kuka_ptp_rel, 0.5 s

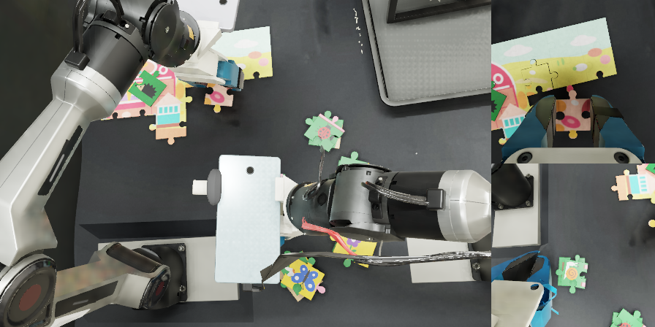R joints 80 81 -43 7 24 126, 67 90 42, 9 52 -85, 99 -13 3, 0. L joints -26 88 -67 4 64 122, 294 121 64, 24 -6 -97, -26 -97 0, 41. Camera 1 0 703, 23 14 -96, -9 -98 -16

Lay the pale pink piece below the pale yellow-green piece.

R: PTP_REL {A1 -6.21, A2 8.73, A3 -5.60, A4 17.93, A5 -2.38, A6 -15.91}
L: PTP_REL {A1 5.94, A2 4.96, A3 -1.09, A4 -0.68, A5 1.36, A6 -0.92}
L: GRIP(37.1)
